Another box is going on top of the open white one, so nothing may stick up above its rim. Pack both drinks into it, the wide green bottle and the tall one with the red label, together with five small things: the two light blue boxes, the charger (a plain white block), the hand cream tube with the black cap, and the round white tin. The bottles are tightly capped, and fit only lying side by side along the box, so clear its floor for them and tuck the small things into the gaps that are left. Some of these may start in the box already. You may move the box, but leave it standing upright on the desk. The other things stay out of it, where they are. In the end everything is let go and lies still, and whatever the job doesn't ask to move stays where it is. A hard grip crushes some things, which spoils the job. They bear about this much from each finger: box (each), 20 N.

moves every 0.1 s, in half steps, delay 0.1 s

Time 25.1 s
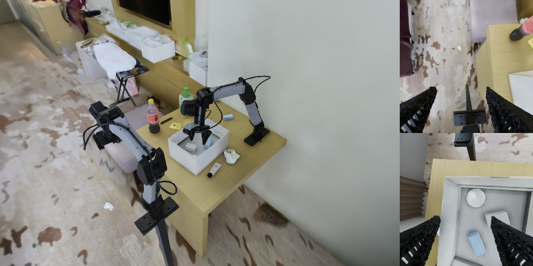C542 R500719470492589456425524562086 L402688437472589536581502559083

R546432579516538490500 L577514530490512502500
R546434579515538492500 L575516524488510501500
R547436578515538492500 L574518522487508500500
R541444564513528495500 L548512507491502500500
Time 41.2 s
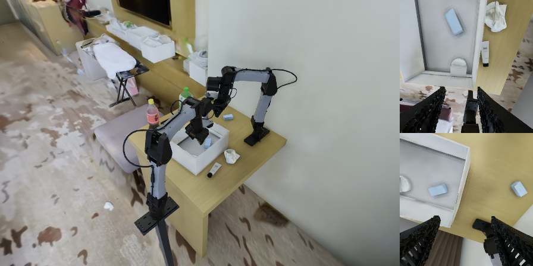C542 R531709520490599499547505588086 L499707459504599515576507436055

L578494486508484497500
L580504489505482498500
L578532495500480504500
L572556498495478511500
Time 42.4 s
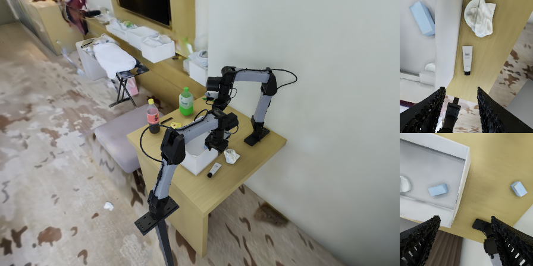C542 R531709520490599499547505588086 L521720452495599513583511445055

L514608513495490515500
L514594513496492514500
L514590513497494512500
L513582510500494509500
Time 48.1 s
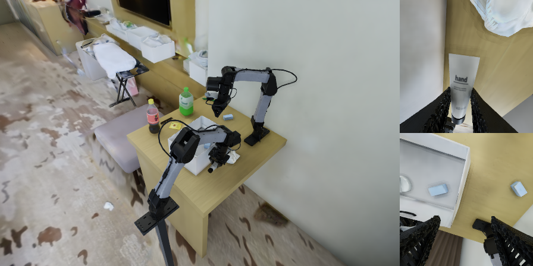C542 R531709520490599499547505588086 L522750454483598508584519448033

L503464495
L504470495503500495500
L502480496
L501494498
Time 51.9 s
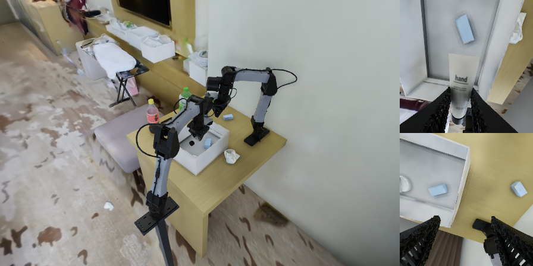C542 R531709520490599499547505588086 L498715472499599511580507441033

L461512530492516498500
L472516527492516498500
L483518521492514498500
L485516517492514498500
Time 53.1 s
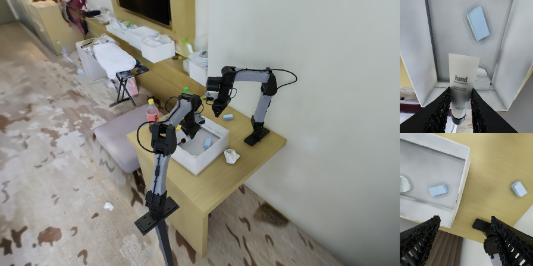C542 R531709520490599499547505588086 L488719480501600505575503434033

L501504503496504500500
L499504502
L499504502
L499504502
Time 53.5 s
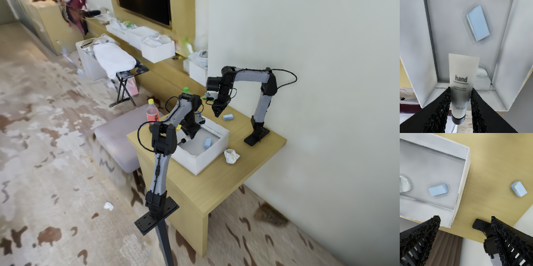C542 R531709520490599499547505588086 L488719480501600504575502434033

hold
hold
hold
hold
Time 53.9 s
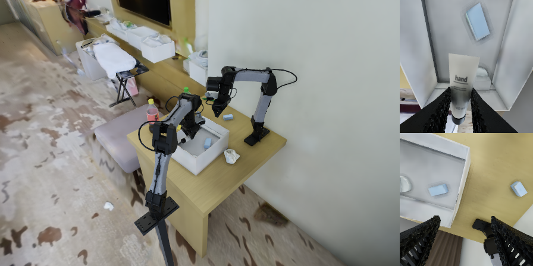C542 R531709520490599499547505588086 L488719480501600503574501433033

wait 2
L500524500
L500548500498496499500
L499576502498494499500
L502584510504492497500
L508560517509492495500
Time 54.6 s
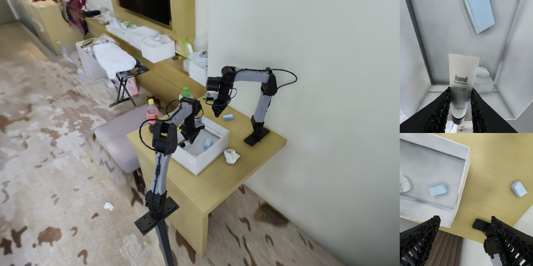C542 R531709520490599499547505588086 L487729478498600496574498433033

L509556522513490495500
L511560523514488493500
L508548517512490494500
L508538517512490494500
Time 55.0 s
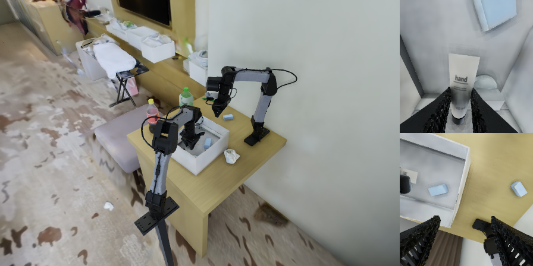C542 R531709520490599499547505588086 L487740478498600495575498434033

L508528519513490495500
L507532514508490497500
L505530509508492497500
L504524511507492499500
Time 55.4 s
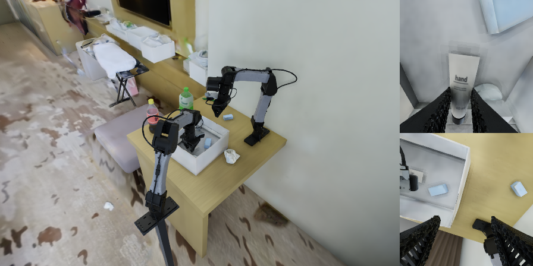C542 R531709520490599499547505588086 L487744479500600497576498436033

L502524505505492498500
L502520505505492498500
L500520504503494499500
L501518503503494499500
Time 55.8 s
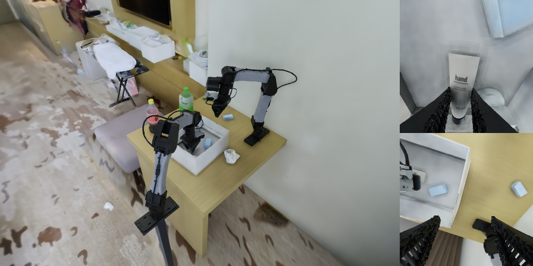C542 R531709520490599499547505588086 L488746479500600498577499436033

L500514504503494499500
L501514503503494499514
L501516503503494499509
L501516503503494499505
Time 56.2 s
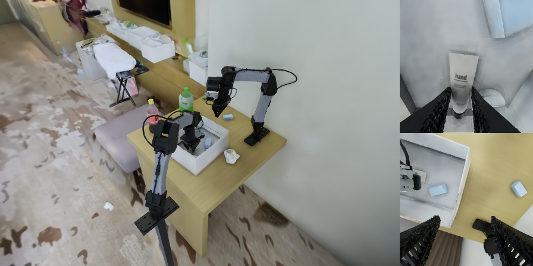C542 R531709520490599499547505588086 L488747480500600498577499436040

L501512503
L499482502
L498456504
L485430508511494501500
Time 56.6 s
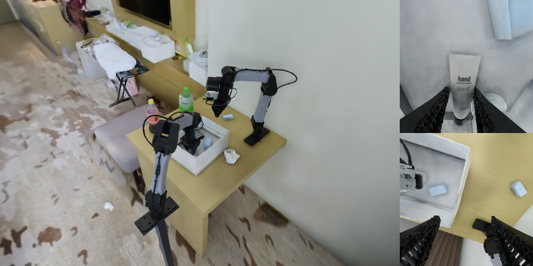C542 R531709520490599499547505588086 L488748480500600499578499438042

L472406513519490502500
L463398509523488502500
L455380512530486503500
L452372517534484503500
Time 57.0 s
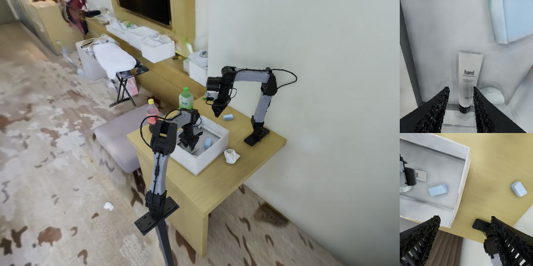C542 R531709520490599499547505588086 L486741482502600504581501442042

L449376520535484505500
L446378521537484506500
L445380518537484506500
L445378518538484505500
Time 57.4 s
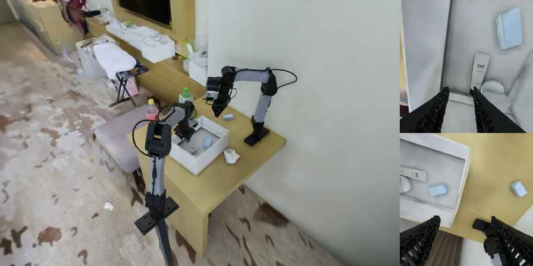C542 R531709520490599499547505588086 L480728485502598518586508449042

L444374520540482504540
L443372522541482502540
L446376521541482502534
L442380524544482501513
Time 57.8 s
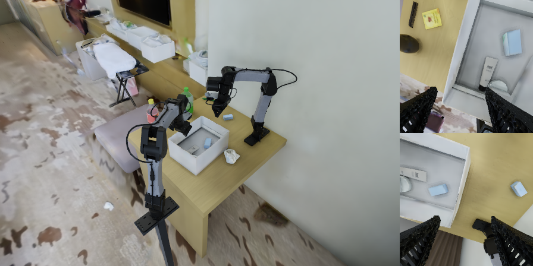C542 R531709520490599499547505588086 L472716488500595531590514458084

L441382527549480499507
L452396526545484499500
L450408532550484497500
L446422534552482498500
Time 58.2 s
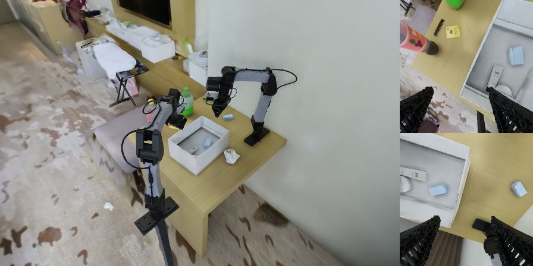C542 R531709520490599499547505588086 L465705491499589545593518468093

L435440540557480496500
L431444547563478492500
R488500483502496501500 L436452552568480492500
R474500466503490504500 L442456557570482491500
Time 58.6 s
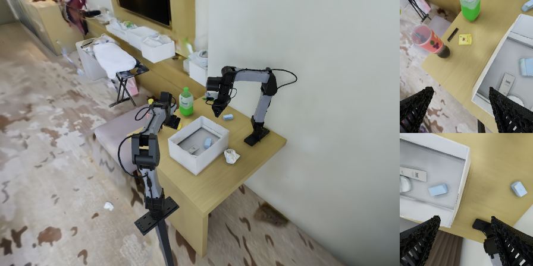C542 R531709520490599499547505588086 L455706493496581558596519481093

R457506446506484505500 L455456558569488490500
R446510437507482508500 L462454557564490491500
R443510442508486511500 L472444551562494491500
R441522448509488513500 L476442546560494491500
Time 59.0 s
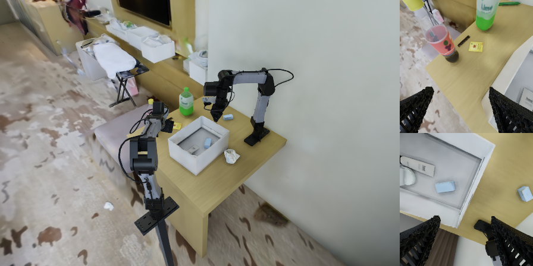C542 R528712510491600499536504593086 L446713497492570571598518493093

R437530450508490515500 L476446542557496492500
R439538451508490515500 L477446540554496493500
R440552454508490515500 L474452541554496493500
R445562456509490513500 L474456541557496492500
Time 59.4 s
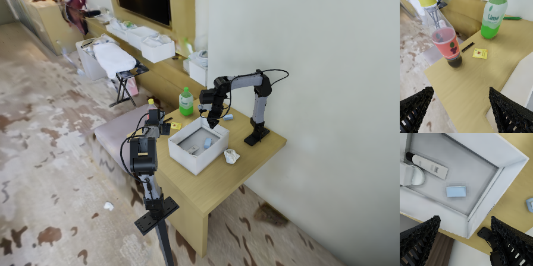C542 R521716501487599500527503596086 L441718500492560580599514499093

R454562467510494511500 L476456537552496493500
R462558478509498509500 L474468541552498493500
R470554488506500510500 L470476545553498492500
R478548496505502509500 L465492546553498492500
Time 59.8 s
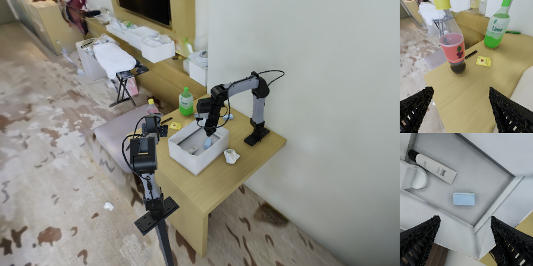C542 R516725496485599502521501598086 L437722502492547588599509504093

R482544500504504506500 L465492546553498490500
R484546501504504506500 L473478552554500493500
R486552502504504506500 L481462551553502496500
R488554501505504504500 L487452547549502499500
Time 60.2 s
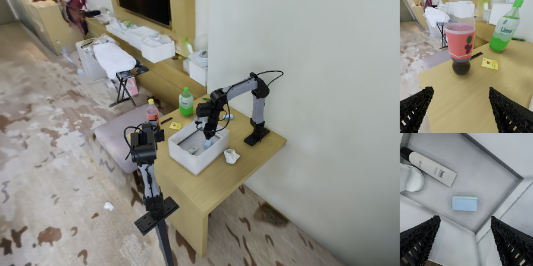C542 R515731495484599502521501598086 L431733507492538592600502508093

R488546501505504504500 L489450537544502501500
R485538499504504506500 L492452531537502502500
R488534501504502506500 L493456528531502504500
R490532502505502504500 L496456527527502504500
